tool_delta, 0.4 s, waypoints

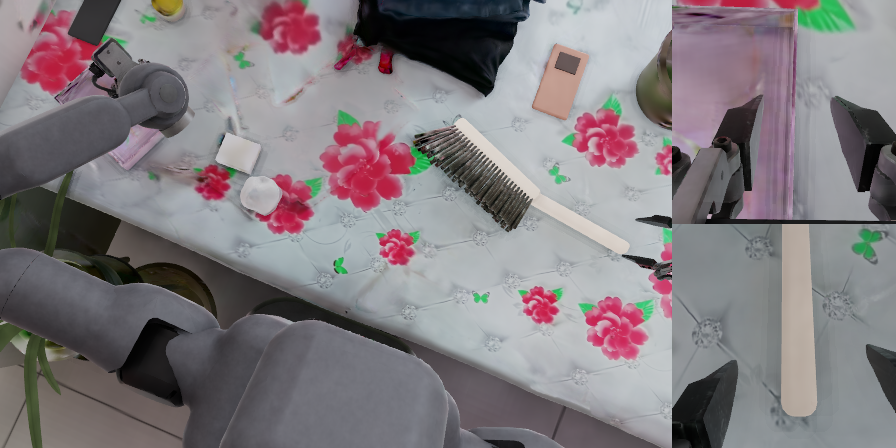R 549 1011 150, -58 76 28, 43 -1 90, 73. L -402 990 455, -47 76 44, 68 0 73, 38. Camera 1093, 0 98 17, 100 0 0

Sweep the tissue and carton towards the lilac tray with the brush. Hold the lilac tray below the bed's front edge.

R464494561501500501499 L462496568500499500499
